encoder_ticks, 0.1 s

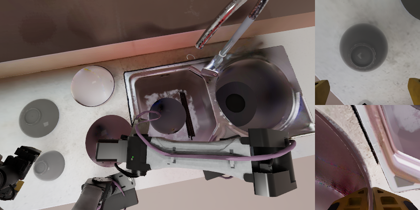R joints 72 96 67 -49 3 100, 114 91 92, 11 18 -98, -47 -86 -21, 4. L joints 55 77 60 -64 1 5, 143 433 136, 10 12 -99, 77 -64 0, 86. Camera 98 3 699, 22 -7 -97, -29 -96 0
2865,3136,2812,1487,2079,3190,4,2675,2925,2735,1315,2056,2106,86

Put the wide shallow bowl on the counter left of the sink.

2875,3172,2847,1574,2097,3206,0,2675,2925,2735,1315,2056,2106,85
